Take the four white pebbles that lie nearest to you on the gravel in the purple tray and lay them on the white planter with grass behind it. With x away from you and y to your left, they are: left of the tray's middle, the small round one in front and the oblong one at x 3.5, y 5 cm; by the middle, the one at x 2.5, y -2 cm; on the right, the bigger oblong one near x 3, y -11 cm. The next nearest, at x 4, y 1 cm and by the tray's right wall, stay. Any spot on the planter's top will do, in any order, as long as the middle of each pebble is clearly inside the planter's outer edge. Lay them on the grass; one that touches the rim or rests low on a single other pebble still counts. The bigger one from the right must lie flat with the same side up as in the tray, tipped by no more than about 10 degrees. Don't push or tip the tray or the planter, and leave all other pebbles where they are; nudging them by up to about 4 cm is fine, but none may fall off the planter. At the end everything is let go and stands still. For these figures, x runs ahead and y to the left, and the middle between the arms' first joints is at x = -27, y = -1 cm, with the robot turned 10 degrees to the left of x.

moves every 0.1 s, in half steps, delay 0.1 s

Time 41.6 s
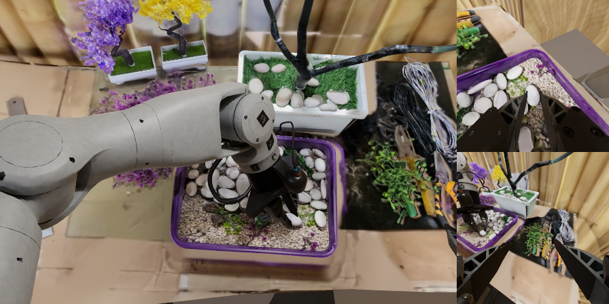C567 R595667295468559574592500539082e563649191 L531701300542579454441486421024e443614295

L498490498500500500504
L498484500
L500478504
L500474504
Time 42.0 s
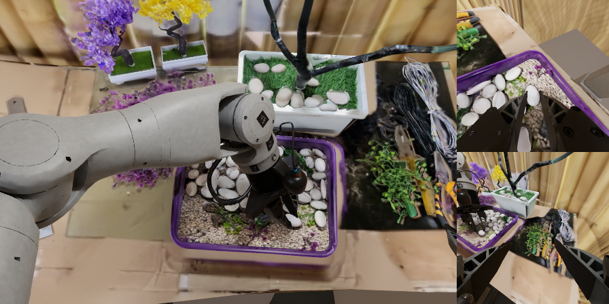C567 R595667295468559574592500539082e563649191 L531699299541579454441485421024e442613295

L500474504
L498474504
L498474504
L500482502
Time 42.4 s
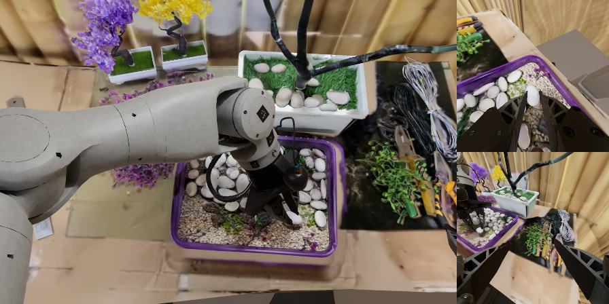C567 R595667295468559574592500539082e563649191 L531695300541579454441485421024e440611295

L500490502
L500494502
L500496502
L500496502
L500496502
L500496502
hold
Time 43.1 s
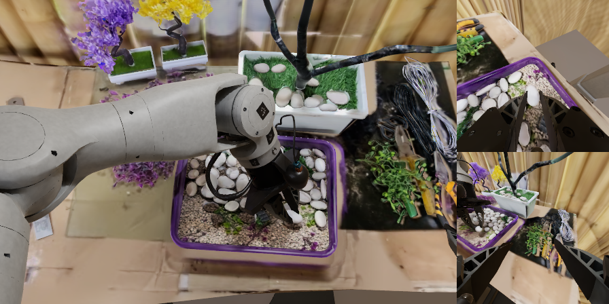C567 R595667295468559574592500539082e563649191 L531694300542579455441486421024e440610295

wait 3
L510494507500496496500e496504500
L533482524501480490500e486512495
L555466551503460482500e473524488
L561448580503444476500e461536482
